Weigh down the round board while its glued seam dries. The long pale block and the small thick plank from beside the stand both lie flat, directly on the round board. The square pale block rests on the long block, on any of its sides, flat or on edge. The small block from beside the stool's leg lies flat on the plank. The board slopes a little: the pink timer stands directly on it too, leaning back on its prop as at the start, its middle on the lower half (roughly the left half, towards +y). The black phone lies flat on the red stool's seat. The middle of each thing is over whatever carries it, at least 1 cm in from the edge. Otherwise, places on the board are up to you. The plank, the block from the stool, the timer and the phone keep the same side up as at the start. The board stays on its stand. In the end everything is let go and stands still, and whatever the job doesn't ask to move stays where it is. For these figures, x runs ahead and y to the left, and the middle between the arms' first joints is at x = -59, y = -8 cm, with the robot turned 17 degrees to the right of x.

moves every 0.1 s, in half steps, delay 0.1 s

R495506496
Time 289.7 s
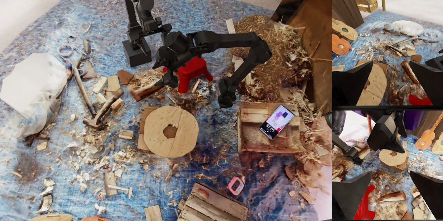C559 R484690439530565430408501461086 L482693408427567490487500599086

R481518483501506503500
R458542465504512506500
R431564452508518507500
R404586445511522509500
R380602449514526508500
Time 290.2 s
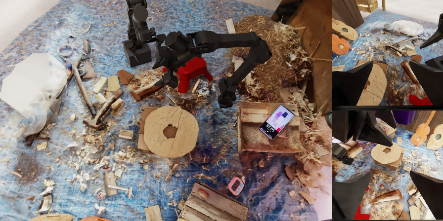C559 R471703431519570431404498471086 L482693408427567490487500599086

R361614458516528509500
R345624477516532509500
R333632501517534505500
R329634527518534503500
R337630554517534501500
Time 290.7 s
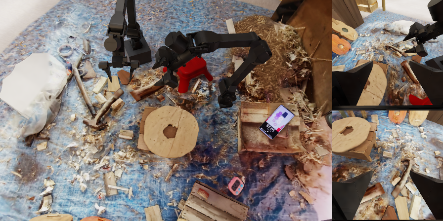C559 R431734429498580440400496498086 L482693408427567490487500599086

R352626576518532499500
R372616590517532496500
R394606601513530495500
R420592601511526494500
R442576593509522495500
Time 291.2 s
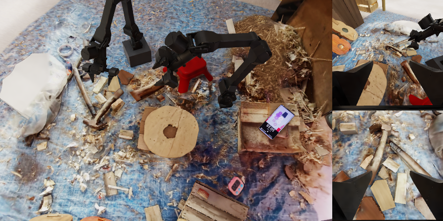C559 R404760449488587452403498523086 L482693408427567490487500599086

R461560579507518494500
R476542559504514495500
R486524535503508497500
R495510513
hold
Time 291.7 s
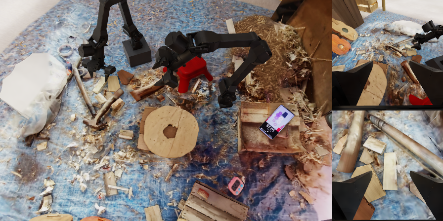C559 R397771465486590458406501534086 L482693408427567490487500599086

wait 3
L496502498
L486506497500500496500
L473514491499502493500
L460522488496504488500
L449532481495504485500
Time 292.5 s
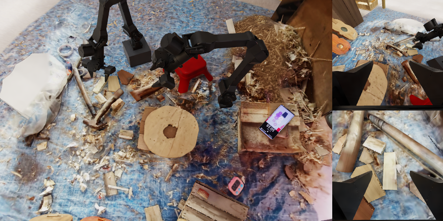C559 R397771465486590458406501534086 L478695406429570490488501599086

L440542478497504481500
L433556473498504480500
L429568469498506478500
L428580466499506476500
L426590463499508476500
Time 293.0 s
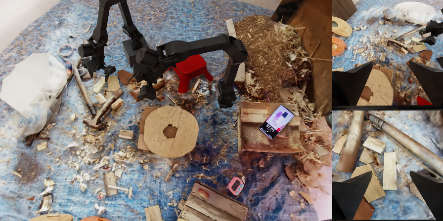C559 R397771465486590458406501534086 L462709400442581491493505600086

L429602462499508476500
L438614462500508474500
L446620458501508477500
L457624463503508477500
L464622466503508477500
